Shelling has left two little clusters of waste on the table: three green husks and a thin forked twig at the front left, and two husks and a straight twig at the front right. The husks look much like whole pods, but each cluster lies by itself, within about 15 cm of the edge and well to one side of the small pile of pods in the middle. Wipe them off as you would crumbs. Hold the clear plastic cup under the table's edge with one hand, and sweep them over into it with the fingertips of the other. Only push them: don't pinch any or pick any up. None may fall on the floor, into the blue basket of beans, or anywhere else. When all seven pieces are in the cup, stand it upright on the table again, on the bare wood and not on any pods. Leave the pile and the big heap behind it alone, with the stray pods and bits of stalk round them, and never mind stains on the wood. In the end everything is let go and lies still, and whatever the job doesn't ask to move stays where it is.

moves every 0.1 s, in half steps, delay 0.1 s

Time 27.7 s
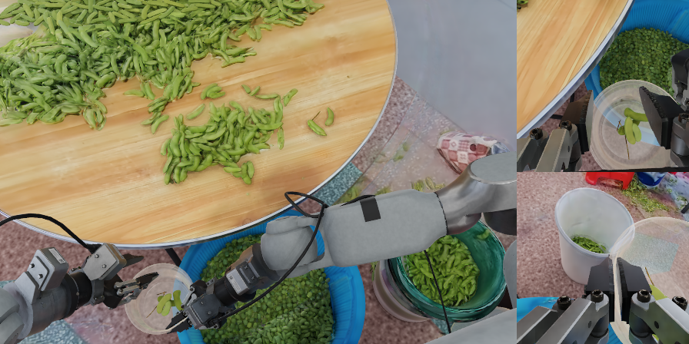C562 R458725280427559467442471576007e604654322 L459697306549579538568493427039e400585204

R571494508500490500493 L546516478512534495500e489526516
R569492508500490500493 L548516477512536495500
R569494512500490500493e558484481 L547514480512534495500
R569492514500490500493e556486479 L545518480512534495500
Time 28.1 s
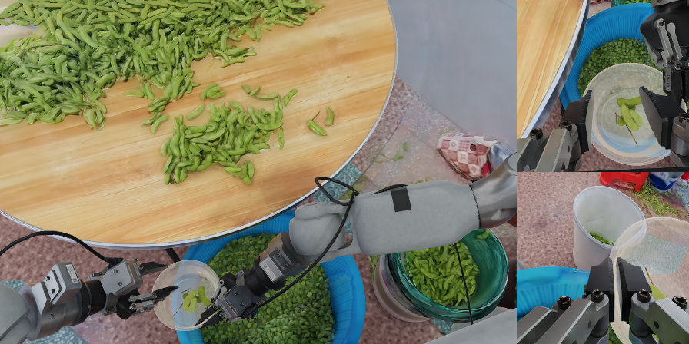C562 R472724282430560461436471571007e615649320 L469700301560573532548498412039e398589210

R566490517500492500493 L546518478512536495500
R566490517500492500493 L544520477510536495500
R565490519500492500493 L546520478510536495500
R567492520500492500493 L546522478512536495500
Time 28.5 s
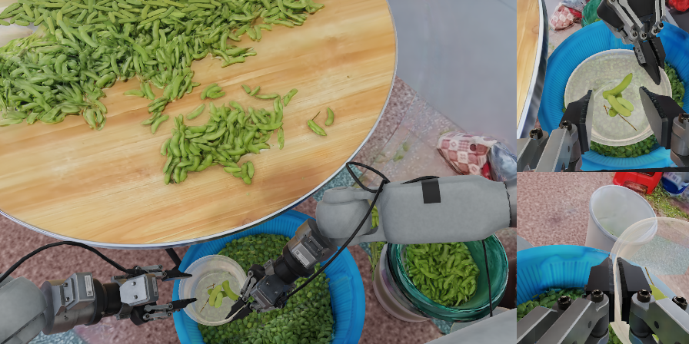C562 R488722285433560456431471566007e626644316 L480703296571567519520506402039e398591222

R568492518500490500493 L548522479512536495500
R565492519500490500493e541486474 L548522479512534495500e500530550
R560494522502492501493e539490474 L548520479512534495500e500538544
R533496516 L550520479512536495500
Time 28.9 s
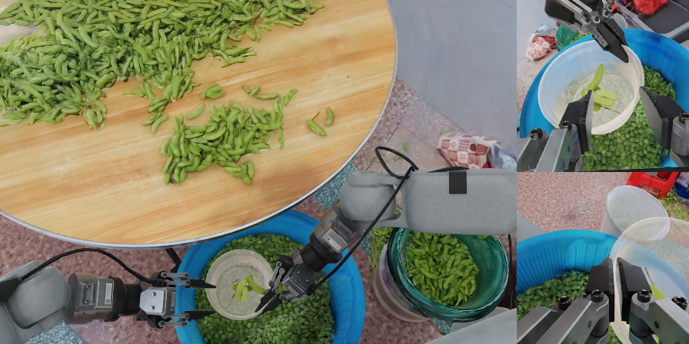C562 R500721287436560452427471561007e632641313 L488706291576564508499514401039e398595232

R509498505 L549520483512536495500
L545526488507522496500e503540540
L540530493502510499500e497546518
L533526493
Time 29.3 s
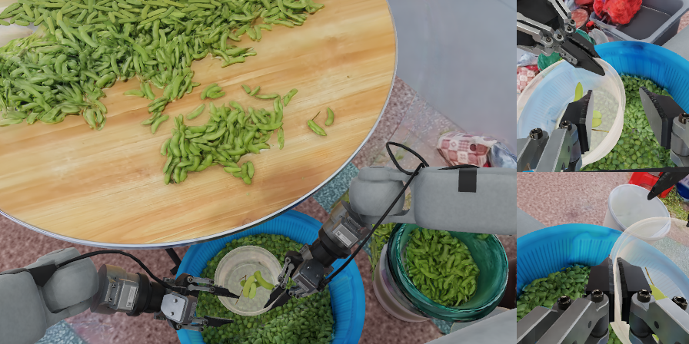C562 R501721288436560452427471561007e634640312 L498711288579562498482520404039e399601241

L521516498
L518514497
L515516498e498524501
L515516498e497528497
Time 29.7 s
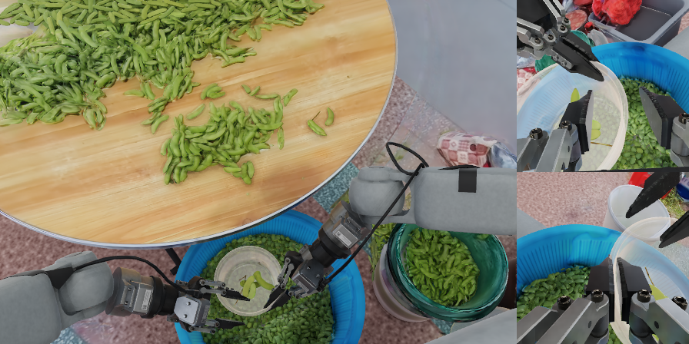C562 R501721288436560452427471561007e634640312 L501714288578562498482520404039e399605242

L513512500
L511510499
L511512499
L511512499
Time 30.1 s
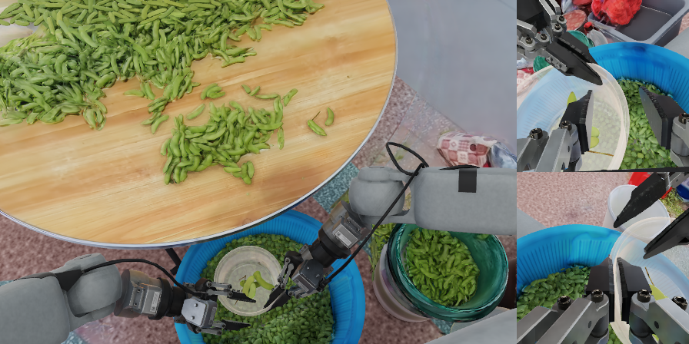C562 R501721288436560452427471561007e634640312 L503716287579562498482520404039e399608242

L509510498e497520495
L504506499e496516491
hold
hold
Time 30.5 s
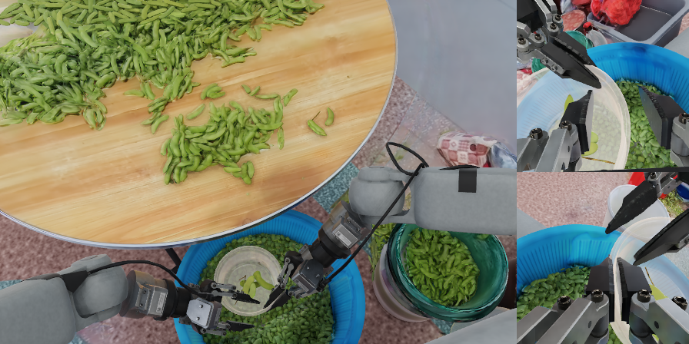C562 R501721288436560452427471561007e634640312 L505717287579562498482520404039e399611242

hold
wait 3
L499500498502500501461
L499502498502500501461
L501500498501500498472
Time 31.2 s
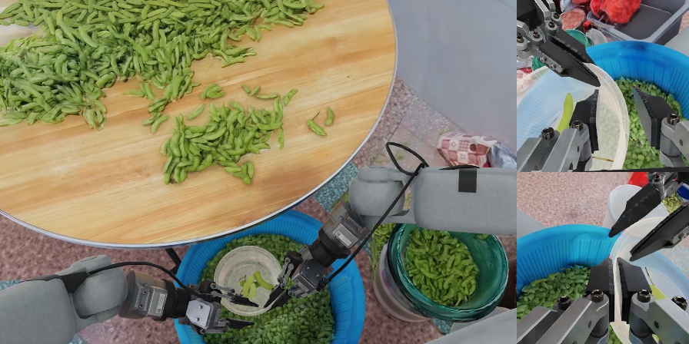C562 R501721288436560452427471562008e634640312 L504717287578562499482521404010e398611242

L501500498501502498490
L501500496500502500491
L501500496500502500491
hold
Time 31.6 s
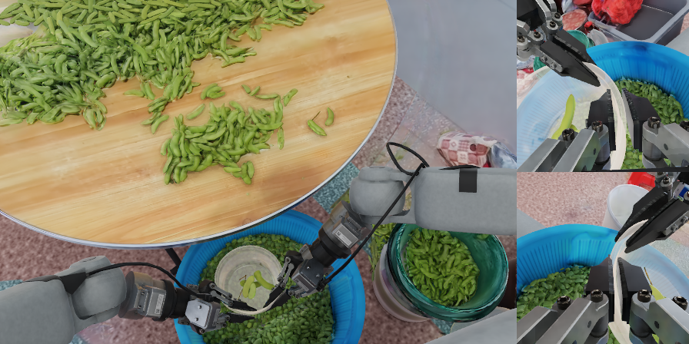C562 R501721288436560452427471562007e634640312 L504717287579562499482521404009e398611242

hold
R500500500500500500515
R500500500500500500515
R499500502500500500512
hold
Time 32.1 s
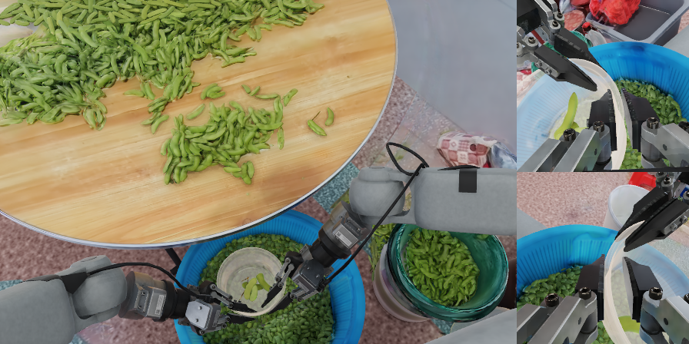C562 R501721288436560452427471561020e634640311 L504717287579562498481521404008e398611242

hold
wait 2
R513480512497510495500
R525462522496520493500
R533448530498526491500 Le495510488
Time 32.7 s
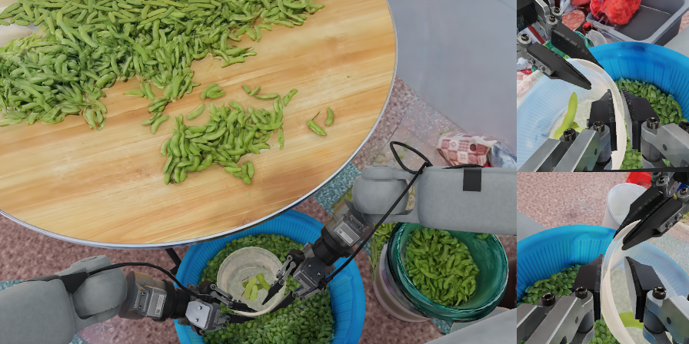C562 R504718291434561455430474567021e638637309 L504717287579562498481521404008e398611242

R533442528497526489500 Le496512486
R520460516498516493500
R519466522499516496500 L519502512500496500492
R525464534496524491500 L541504524502494501492
